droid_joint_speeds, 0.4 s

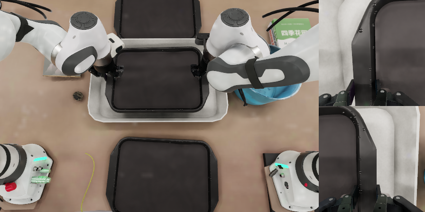R joints 55 12 -11 -137 6 148 39, 359 -175 86, -1 0 -100, 3 -100 0, 35. L joints -40 13 -1 -141 0 152 -41, 357 221 64, -3 2 -100, 1 -100 -2, 37. Camera 1 3 860, 28 1 -96, 2 -100 0

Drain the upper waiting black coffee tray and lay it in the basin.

[-0.02, 0.08, 0.03, 0.01, 0.03, 0.07, -0.02, 1.00, 0.00, 0.09, 0.00, 0.01, 0.00, 0.09, 0.00, 1.00]
